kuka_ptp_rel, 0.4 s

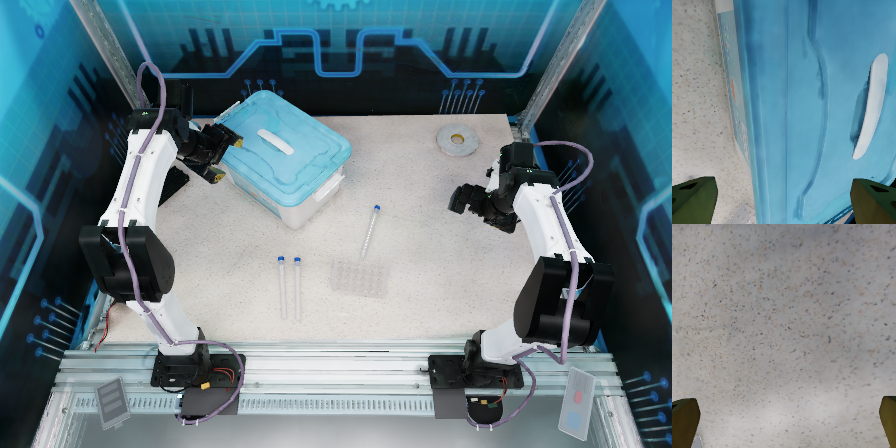R joints -8 87 68 -53 -9 13, 330 -323 136, 32 12 -94, -29 -93 -22, 89. L joints 0 102 102 -64 21 -55, 418 244 231, 40 -35 -85, 65 -54 53, 65. Camera -169 0 953, 50 0 -87, 0 -100 0

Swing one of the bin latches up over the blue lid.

R: PTP_REL {A1 5.07, A2 -2.63, A3 -4.51, A4 8.71, A5 -5.53, A6 10.01}
R: GRIP(89.4)
L: PTP_REL {A1 5.08, A2 1.58, A3 1.49, A4 6.76, A5 4.75, A6 6.86}
L: GRIP(65.9)
